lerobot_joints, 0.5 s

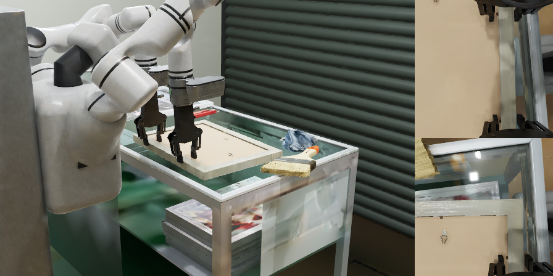R joints 115 54 -172 -107 -54 -61 351, 253 -92 33, 6 0 -100, -100 6 -6, 36. L joints -85 -78 120 102 85 103 -175, 262 77 31, 5 0 -100, -99 8 -5, 36. Camera -479 -1073 494, 60 73 -32, 77 -63 0
{"right_j1.pos": 115.5, "right_j2.pos": 53.7, "right_j3.pos": -171.9, "right_j4.pos": -106.8, "right_j5.pos": -54.4, "right_j6.pos": -61.1, "right_j7.pos": 350.6, "right_grip.pos": 59, "left_j1.pos": -85.3, "left_j2.pos": -78.0, "left_j3.pos": 120.1, "left_j4.pos": 102.3, "left_j5.pos": 84.9, "left_j6.pos": 103.2, "left_j7.pos": -175.4, "left_grip.pos": 58}

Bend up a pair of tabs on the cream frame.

{"right_j1.pos": 120.1, "right_j2.pos": 52.4, "right_j3.pos": -175.2, "right_j4.pos": -113.9, "right_j5.pos": -58.4, "right_j6.pos": -55.7, "right_j7.pos": 359.2, "right_grip.pos": 29, "left_j1.pos": -85.3, "left_j2.pos": -76.9, "left_j3.pos": 119.8, "left_j4.pos": 110.4, "left_j5.pos": 87.2, "left_j6.pos": 102.2, "left_j7.pos": -182.8, "left_grip.pos": 30}
